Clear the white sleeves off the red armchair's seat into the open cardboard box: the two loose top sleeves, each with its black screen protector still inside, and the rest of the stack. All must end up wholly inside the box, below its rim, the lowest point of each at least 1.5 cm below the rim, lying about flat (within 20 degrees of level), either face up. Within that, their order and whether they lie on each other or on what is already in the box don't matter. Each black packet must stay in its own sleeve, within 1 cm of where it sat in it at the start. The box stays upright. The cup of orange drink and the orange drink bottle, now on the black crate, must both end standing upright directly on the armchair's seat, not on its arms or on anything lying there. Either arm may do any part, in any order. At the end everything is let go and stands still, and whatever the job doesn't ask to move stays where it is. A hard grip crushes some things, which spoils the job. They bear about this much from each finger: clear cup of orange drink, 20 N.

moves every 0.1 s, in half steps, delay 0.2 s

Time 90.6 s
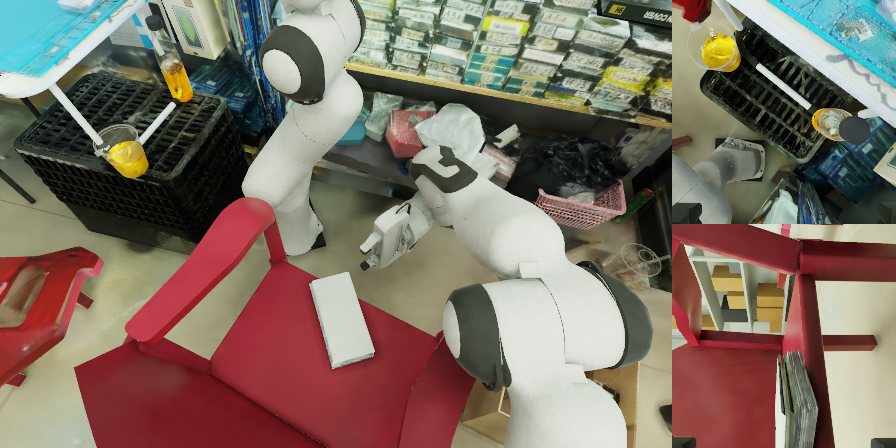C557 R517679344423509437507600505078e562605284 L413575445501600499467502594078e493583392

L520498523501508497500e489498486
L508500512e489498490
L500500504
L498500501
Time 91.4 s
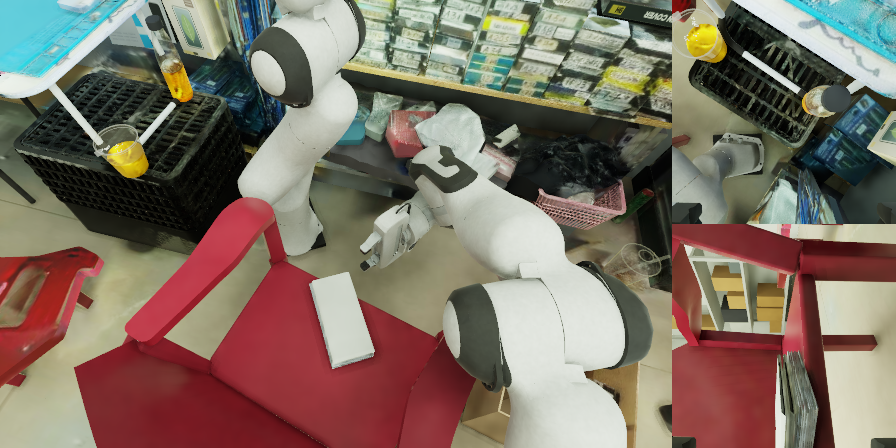C557 R517679344423509437507600505078e562605284 L417575449502600499472502596078e491583389

hold
hold
hold
hold
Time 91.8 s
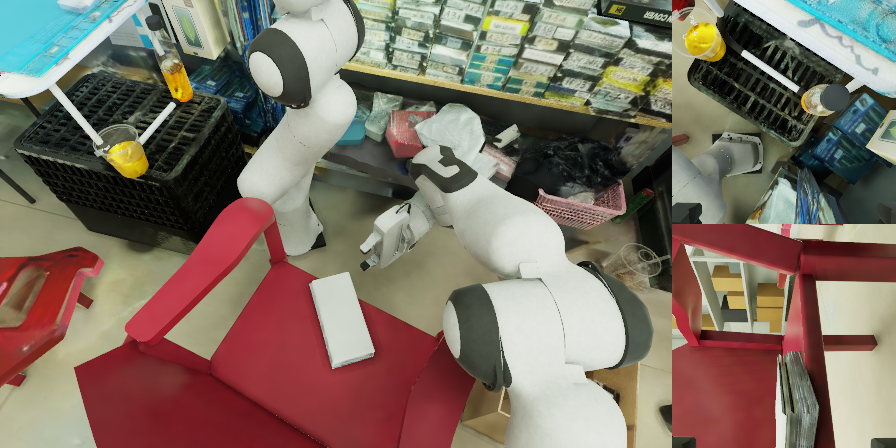C557 R517679344423509437507600505078e562605284 L417575450503600499472502596078e491583389

R491504489498492501500 L491516504500508507500
R483508480498484504500 L480532510500518512500
R473512472496478505500 L469552515500528519500
R463516469495474508500 L463568517501538523500
R460522471495472508500 L461578513500542526500
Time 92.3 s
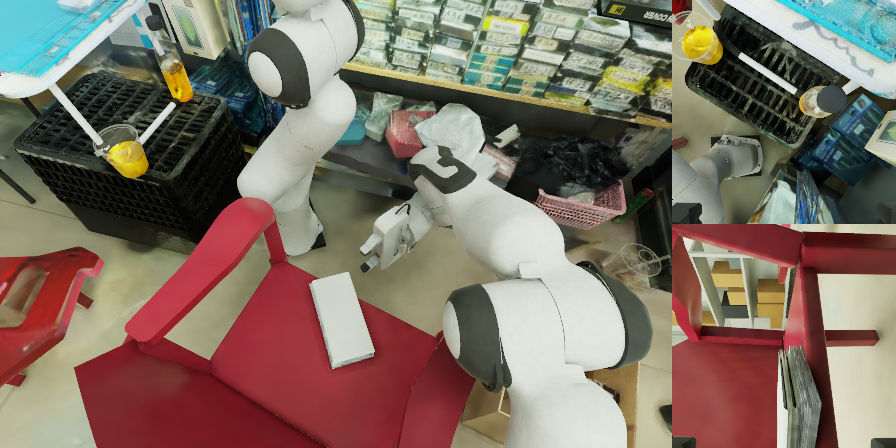C557 R516678341426508433507600504078e561605285 L415577451500600499476501597078e491583388

R460526476495470510500 L465582508501544528500
R460528476495472510500 L467582504502544529500
R462530474495472510500 L469584503502544529500
R464528473498480508500 L471584502502544529500
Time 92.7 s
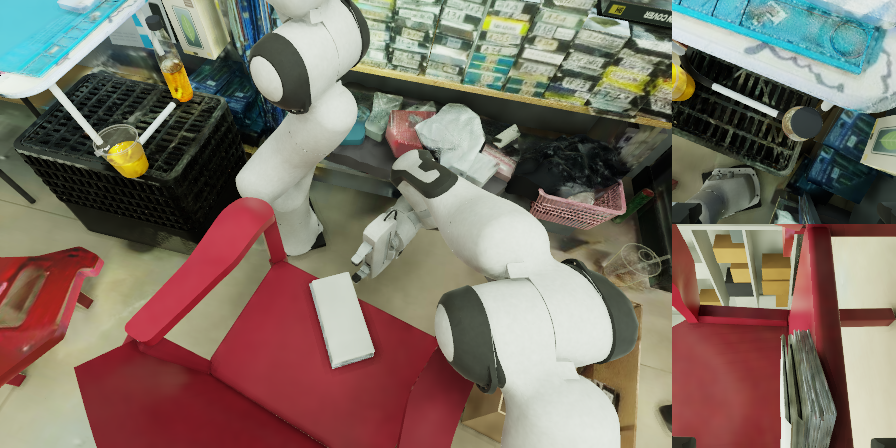C557 R511680335435503424504600501078e559607286 L408586456489599500494499600078e493584385

R467524474499486506500 L471584502501544528500
R477518486500492504500 L469588501501542528500e552528466
R487512494500496504500 L468590502500538526500e552526474
R494512499 L473586496500528522500
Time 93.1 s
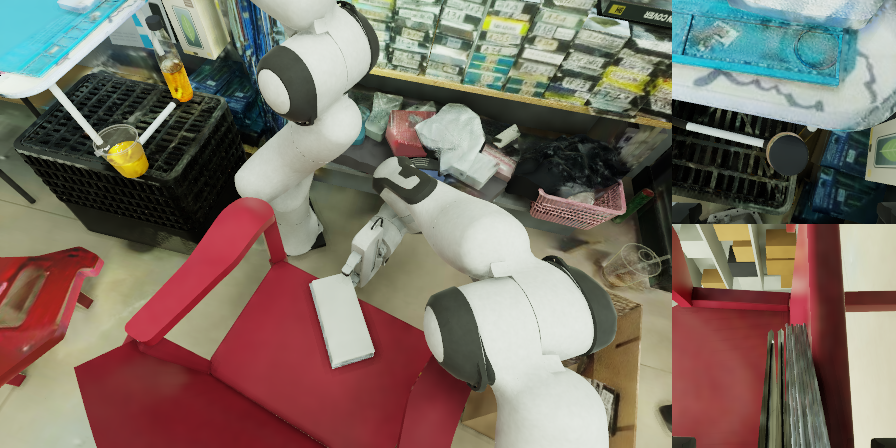C557 R506682331441501419502600500078e557609287 L403595459478598504513499599078e496586381

R496512500 L477580491499520517500
R496512500 L482574488499514513500
R496512500 L482570488499510510500
R496512500 L483566485498506508500
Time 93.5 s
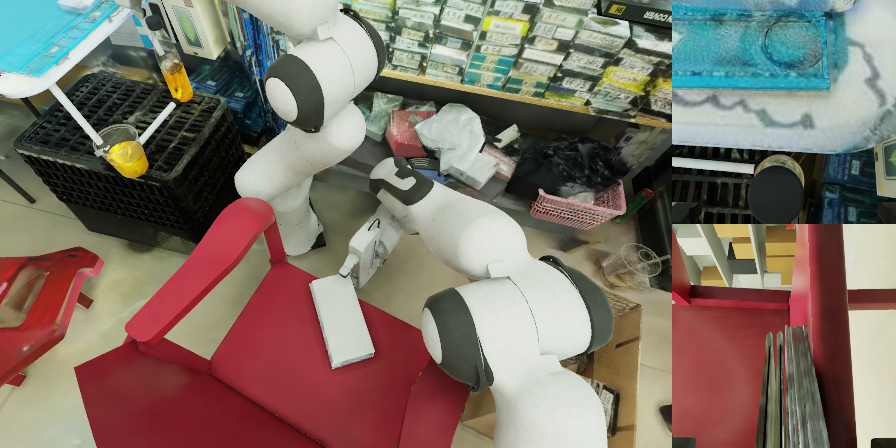C557 R506682330442501419502600500078e556609287 L399606461473596507524499597078e498587379

R496510500 L481564486500506507500
R497506502 L485548484500506507500
R498502504 L489532483500506507500e530512502
R499498506500498500470 L494518483500504507500e530512502
